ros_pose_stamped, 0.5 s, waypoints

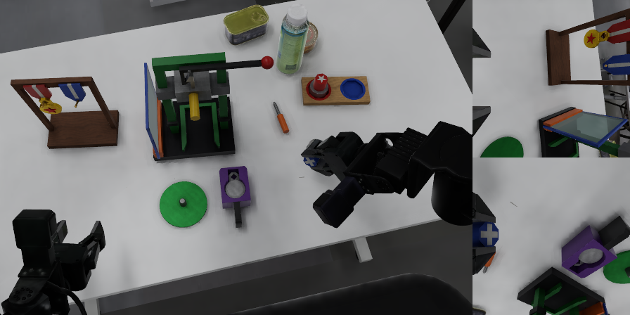R 457 -171 84, 45 41 -80, 63 50 60, 26. L 376 265 117, 75 -13 -65, -17 -99 0, 53. Camera 136 32 900, 39 -6 -92, -16 -99 0
right_pose: {position: {x: 0.4569, y: -0.1710, z: 0.0838}, orientation: {x: 0.406, y: 0.857, z: 0.294, w: 0.121}}
right_gripper: {position: 0.0259}
left_pose: {position: {x: 0.3757, y: 0.2654, z: 0.1169}, orientation: {x: 0.905, y: -0.079, z: 0.417, w: 0.035}}
left_gripper: {position: 0.0530}

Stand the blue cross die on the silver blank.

right_pose: {position: {x: 0.4472, y: -0.1175, z: 0.0950}, orientation: {x: 0.600, y: 0.690, z: 0.404, w: 0.028}}
right_gripper: {position: 0.0000}
left_pose: {position: {x: 0.3757, y: 0.2654, z: 0.1170}, orientation: {x: 0.905, y: -0.079, z: 0.417, w: 0.035}}
left_gripper: {position: 0.0545}
